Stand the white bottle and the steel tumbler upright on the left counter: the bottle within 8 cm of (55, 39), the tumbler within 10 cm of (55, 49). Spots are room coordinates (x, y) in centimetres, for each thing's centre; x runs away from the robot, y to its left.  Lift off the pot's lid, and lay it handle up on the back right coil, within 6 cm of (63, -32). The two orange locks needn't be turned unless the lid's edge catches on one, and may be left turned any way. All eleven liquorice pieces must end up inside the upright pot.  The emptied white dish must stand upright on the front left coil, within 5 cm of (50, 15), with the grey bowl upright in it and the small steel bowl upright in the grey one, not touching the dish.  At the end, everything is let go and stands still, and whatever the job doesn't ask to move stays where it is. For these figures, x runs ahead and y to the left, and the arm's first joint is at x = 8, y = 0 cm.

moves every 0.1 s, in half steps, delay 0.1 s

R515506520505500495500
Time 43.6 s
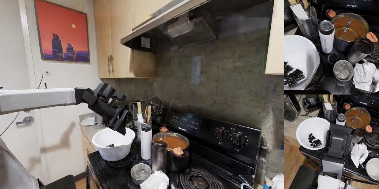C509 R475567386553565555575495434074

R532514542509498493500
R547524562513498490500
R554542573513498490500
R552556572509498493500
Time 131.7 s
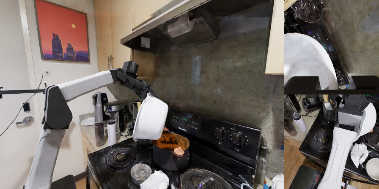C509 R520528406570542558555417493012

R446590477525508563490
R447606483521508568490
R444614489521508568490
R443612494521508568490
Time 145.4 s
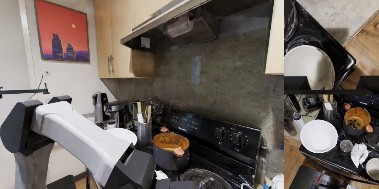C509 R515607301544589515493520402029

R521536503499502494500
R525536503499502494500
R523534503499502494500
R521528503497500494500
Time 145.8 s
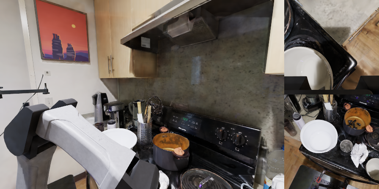C509 R516612300543589515492520402029

R519524506497500492500
R521524505497500492500
R519526509497500494500
R519528509
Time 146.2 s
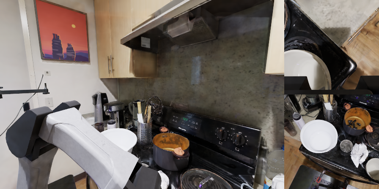C509 R517615300544589514491520402029

R518524512
R514518510
R511512509
R509510509
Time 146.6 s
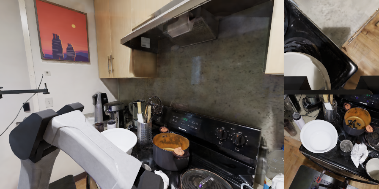C509 R519617300544589514491520402029

R509510509
R507510509
R507508509
R507504505
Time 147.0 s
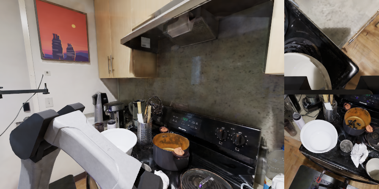C509 R519618301545588514492519402029

R506500499
hold
hold
hold
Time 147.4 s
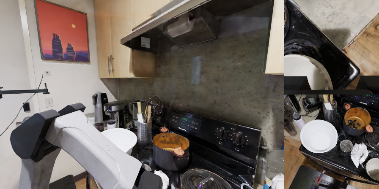C509 R520618301546588513492519402029

hold
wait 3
R498500500502500502471
R498500500502500502471
R498500500500500500485
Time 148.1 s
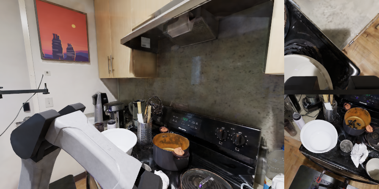C509 R520618301546588513492519402010

R501494504502498500494
R501494506502498498494
R501494504502498498494
R501474504
R501454504
R501434504
R501412504
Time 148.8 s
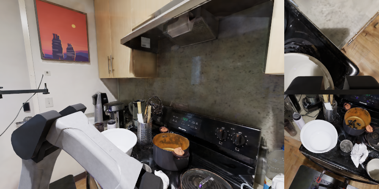C509 R519619301544589513491518402006

R508384503501498494494
R518360502500498488494
R520338501500498486494
R514324502500498484494
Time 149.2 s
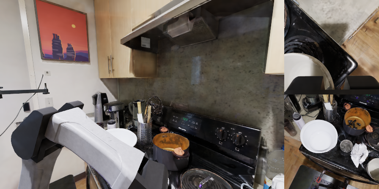C509 R518611301540591513490519402006

R505356505500498486494
R497374508500498488494
R489388512501498492494
R491406509501498492494
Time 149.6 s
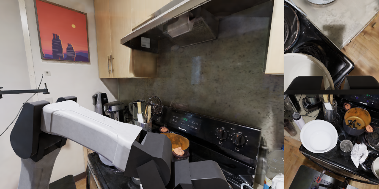C509 R521597300541590513491518402006

R499420506500498488494
R501438506500498488494
R499442508500498488494
R505442507500498486494
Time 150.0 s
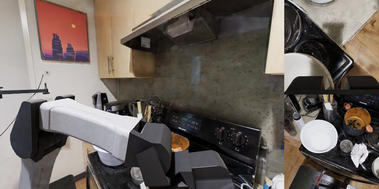C509 R519593300539591513490518402006

R509442505500498484494
R508444503500498484494
R509450505500498484494
R505464505500498488494
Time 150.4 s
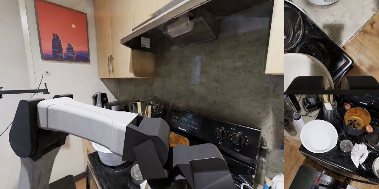C509 R519589300542590512491518402006

R503486508503498494494
R503504506
R503512504
R502512502
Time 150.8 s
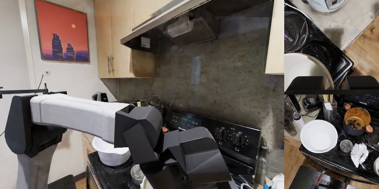C509 R520584301547588513492518402006

R502512500
R502512500
R502512500
R502512500
R502512498
R502512498
R502512500
R502512500
R502512500
R502512500
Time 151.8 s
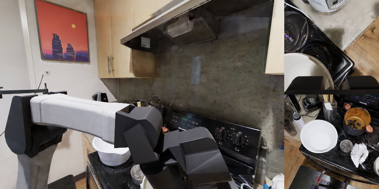C509 R520584301547588513493519402006

R502510500
R502506500
hold
hold
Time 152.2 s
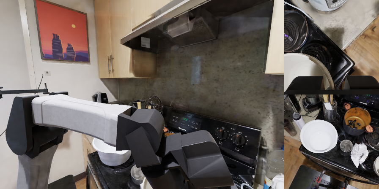C509 R520586301546588514492519402006

hold
hold
hold
hold
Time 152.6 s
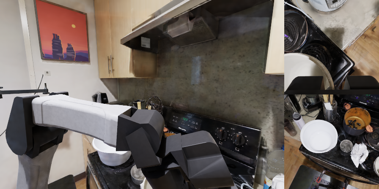C509 R520586301546588514493519402006

R489494526500492500494
R477490554500486500494
R466484575498478500494
R460466592497474496494
R460442590497474490494
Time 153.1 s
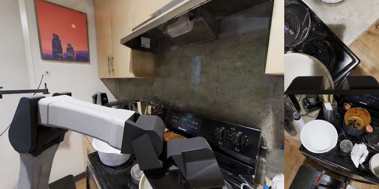C509 R518591309540590518498520402006

R459430582496476486494
R456434579498476486494
R452446577499476490494
R450454579499476494494
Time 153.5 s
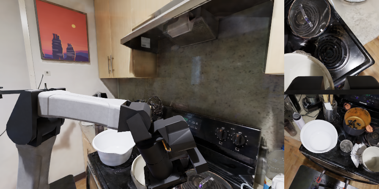C509 R513586323541589523512519403006

R450456581499476494494
R448456582497476496494
R444454580497476496494
R442454578497478496494
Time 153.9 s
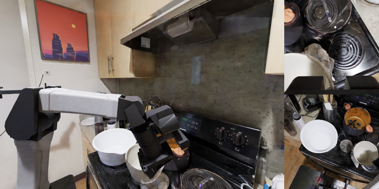C509 R509583338538588528527519406006

R439456573498480498494
R439458569498482498494
R438460567496484501494
R440462565496484499494
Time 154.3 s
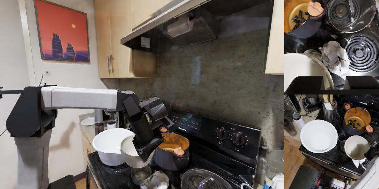C509 R504581353535587535542519411006

R442460564496486499494
R446456564495486497494
R450452561495486495494
R454448563497486492494
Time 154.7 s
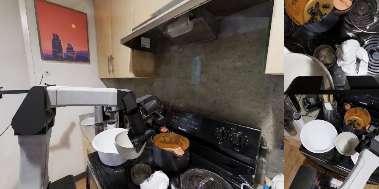C509 R496581367528588538553519417006

R458446564497486492494
R462448566497486492494
R464456565497486494494
R465470567495486497494
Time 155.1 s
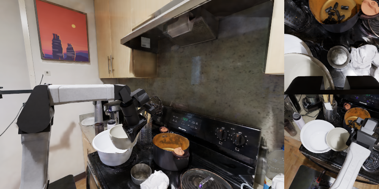C509 R489576380525587542564518425006

R466482563492486499494
R466486565492486501494
R466482565492484499494
R468478565494486497494
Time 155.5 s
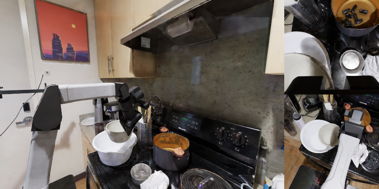C509 R484575394519587544573517434006

R466480565495486497494
R466484565495484497494
R466488563494484497494
R468494565494484497494
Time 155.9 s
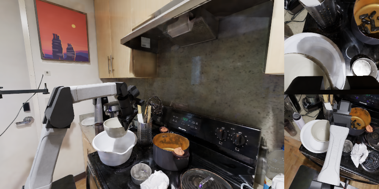C509 R478575408514587546581517444006

R468498565494484497494
R468500561494484497494
R474522546494486497494
R480542531493490495494
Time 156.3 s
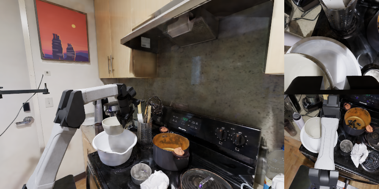C509 R472578421508588547587517454006

R488546518495494495494
R502564512497496492494
R509570509501498492494
R515566508505500489494
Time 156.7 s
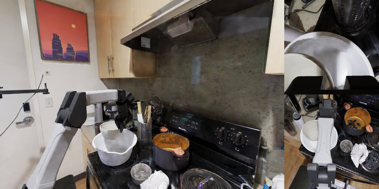C509 R468589424503590543588517457006

R515556510506500487494
R520542515510500485494
R523512519514500484494
R521508519512500484494
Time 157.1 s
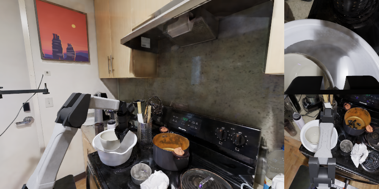C509 R467604422502592540588517456006

R518508516512500484494
R516512512508500487494
R513510506507500489494
R513500508507500489494
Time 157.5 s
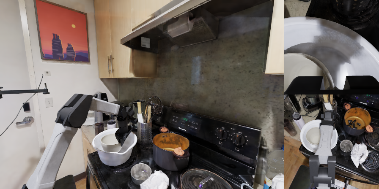C509 R468610423503590543589517457006

R515500510507500489494
R513500508505500489494
R513500504503500490494
R510504503503500492494
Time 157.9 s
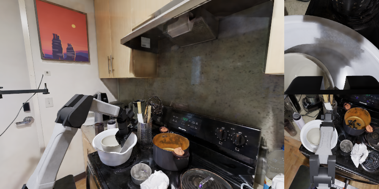C509 R468613424504590544589517457006

R510506503501502492494
R510506503501502492494
R510500503501502492494
R510498503501502492494
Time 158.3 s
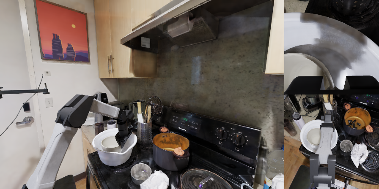C509 R468614424505589545589517457006

R510496501499502492494
R510494501499502492494
R510494501499502494494
R508494501499502494494
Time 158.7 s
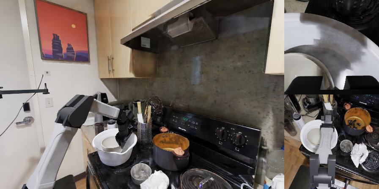C509 R469615424505589545589516457006

R508494501499500494494
R506494501
R505494503
R503494504
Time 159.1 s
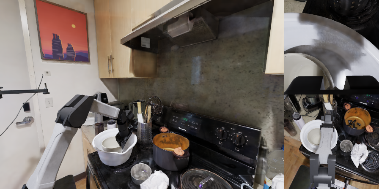C509 R469615424507589544589515457006

R503494504
R503494504
R503494504
R503494504
R503494504
R503494504
R503494504
R503494504
R502494502
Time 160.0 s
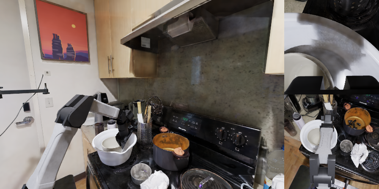C509 R469615424508589544589514457006

R500496502
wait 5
R498508498
R498518498
R498518498500500500516
R498516498500500500516
R497518496500500502514
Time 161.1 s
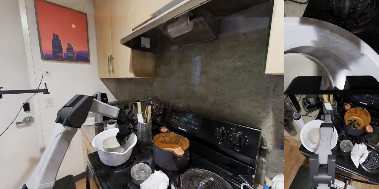C509 R470614425509588546590513458015

R494520489
R494522483494502503500
R493524481492502503500
R493524479490502503500
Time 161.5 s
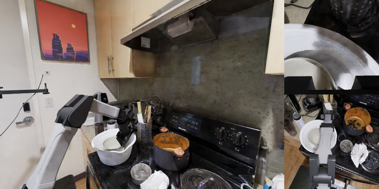C509 R470613427509587549590514459021

R493500475490502503500
R492474473492502503500
R492442471492502503500
R494414469494502501500
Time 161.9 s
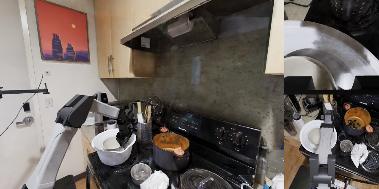C509 R470614426508588547590515458021

R497374474
R499348478
R505362465498514500508
R509392446495528505508
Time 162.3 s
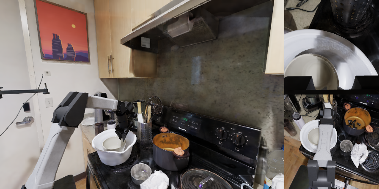C509 R470598426509587549590514458023

R512444422489542510505
R523480414485552512500
R529494415485558512500
R529502415487560512500
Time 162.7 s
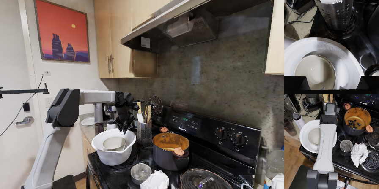C509 R473586420515586549581518444030

R527504420489562510500
R528502422491562507500
R531500427493562505500
R535498431493562505500
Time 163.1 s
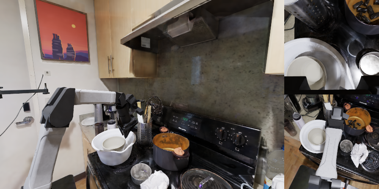C509 R477587410522589541561520423030

R535502433495564505500
R535504433495564505500
R531508433495564505500
R532508437494562503500
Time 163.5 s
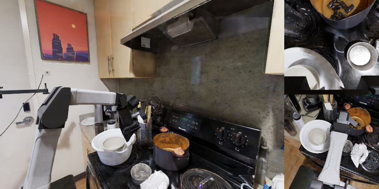C509 R482588401530590532536521409030

R530510439494562503500
R528512440494562503500
R524518442494562503500
R523522444494564503500
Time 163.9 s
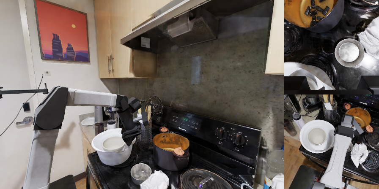C509 R485591394535591522508520402030

R519528449494564503500
R518530453496564503500
R516534457496564501500
R517536463496564501500
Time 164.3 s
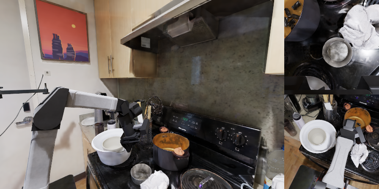C509 R486596387535593509479518404030

R516540468496564499500
R516544470496564499500
R514552470496564501500
R512554472494562501500
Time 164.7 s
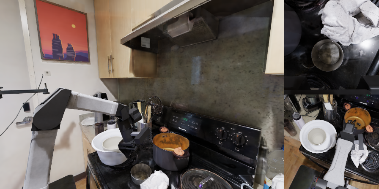C509 R485602383534594499452516414030

R513544478494548499500
R511546480492542501500
R509550481492536501500
R506554481490534503500
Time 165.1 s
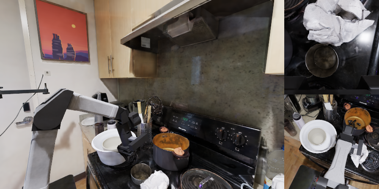C509 R486606382533594492434517427030

R502552482490530503500
R504542483490524503500
R504538483490520503500
R504538483490520503500
